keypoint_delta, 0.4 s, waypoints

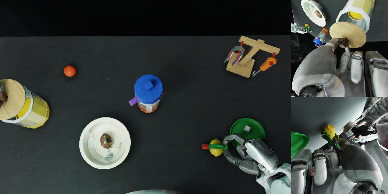R 261 890 49, -78 60 16, -19 1 -98, 10, tips -46 -83 194, -46 -103 195, -26 -72 102, -8 -80 92, 10 -87 83. L -409 723 179, 41 91 9, -21 0 98, 17, tips -42 84 190, -43 111 191, -23 77 100, -6 82 91, 13 89 80. Camera 951, 0 97 24, 100 0 0

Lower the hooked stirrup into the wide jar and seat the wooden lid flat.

R500500500498500490502500510t500500500i500500500r500500500 L666450528545478472522485506t500500500i500499500r500500500
